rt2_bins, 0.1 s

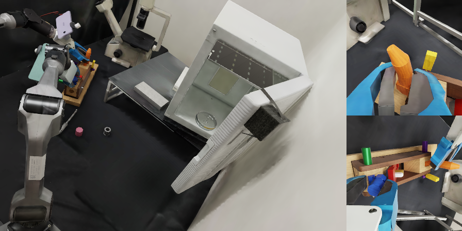R 472 79 123, 56 31 -77, 69 34 64, 35. L 656 176 106, 67 -54 -50, -64 -77 -2, 22. Camera -174 -509 867, 74 13 -66, 47 -80 37

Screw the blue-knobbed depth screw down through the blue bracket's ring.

0 128 128 129 105 118 159 193 128 128 128 128 128 128 245
